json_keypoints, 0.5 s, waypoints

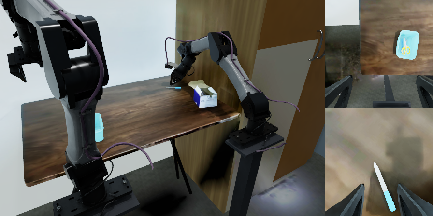R 589 -307 42, 41 33 -85, 63 -78 0, 45. L 272 352 308, 44 0 -90, -1 -100 0, 89. Camera -462 357 549, 76 -43 -48, -49 -87 0
{"right": {"points": [539.7, -346.6, 144.1, 568.8, -281.9, 42.1, 609.5, -332.1, 42.3]}, "left": {"points": [218.7, 353.0, 415.7, 271.1, 297.8, 308.0, 272.7, 407.1, 308.2]}}

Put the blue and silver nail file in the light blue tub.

{"right": {"points": [542.7, -338.9, 141.9, 572.9, -271.9, 41.9, 613.2, -320.8, 41.4]}, "left": {"points": [218.9, 352.8, 416.0, 271.2, 297.5, 308.3, 272.8, 406.9, 308.4]}}
